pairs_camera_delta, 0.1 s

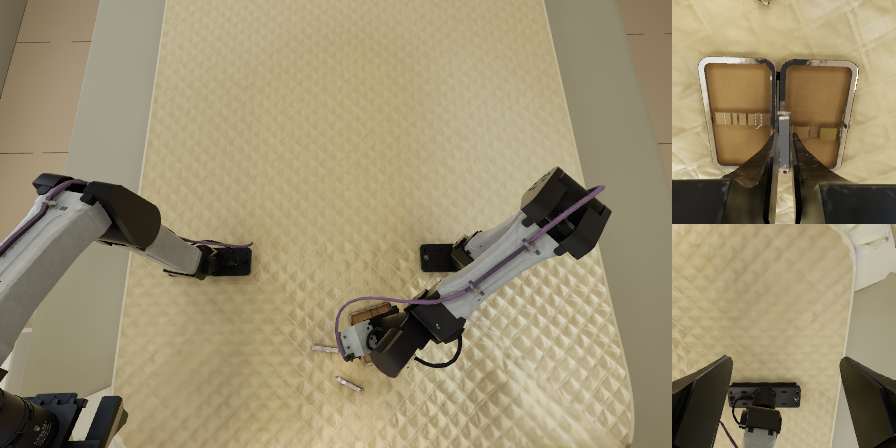R -351 281 475, -1 69 73, -100 2 -3, 87. L 101 246 779, -43 38 82, -32 -91 25, 9. Camera 852, 0 -26 -97

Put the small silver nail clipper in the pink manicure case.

R: position x=+0 y=+0 z=+0 | L: position x=-5 y=-2 z=-6 rotation rx=-0.5 ry=-1.2 rz=+1.4 grip=-9
